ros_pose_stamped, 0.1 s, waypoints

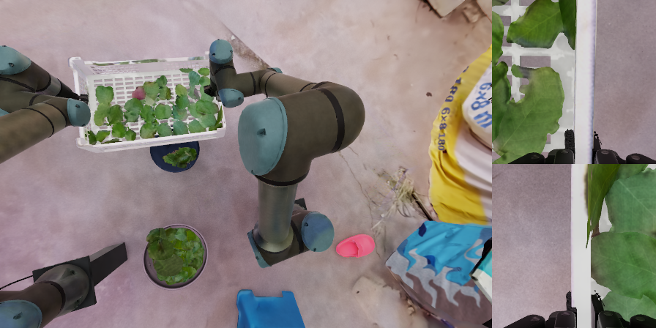R 613 -249 305, 1 -1 -100, 7 100 -1, 14. L 652 312 303, 1 -1 -100, 7 100 -1, 14. Camera 197 -120 1195, 9 -20 -98, -23 -96 17
right_pose: {position: {x: 0.6127, y: -0.2493, z: 0.3050}, orientation: {x: 0.035, y: 0.999, z: -0.004, w: 0.004}}
right_gripper: {position: 0.0136}
left_pose: {position: {x: 0.6515, y: 0.3125, z: 0.3029}, orientation: {x: 0.033, y: 0.999, z: -0.005, w: 0.004}}
left_gripper: {position: 0.0137}

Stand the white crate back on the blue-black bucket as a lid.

right_pose: {position: {x: 0.5966, y: -0.2525, z: 0.3047}, orientation: {x: 0.030, y: 1.000, z: 0.001, w: -0.004}}
right_gripper: {position: 0.0000}
left_pose: {position: {x: 0.6354, y: 0.3092, z: 0.3017}, orientation: {x: 0.031, y: 1.000, z: 0.001, w: -0.003}}
left_gripper: {position: 0.0000}
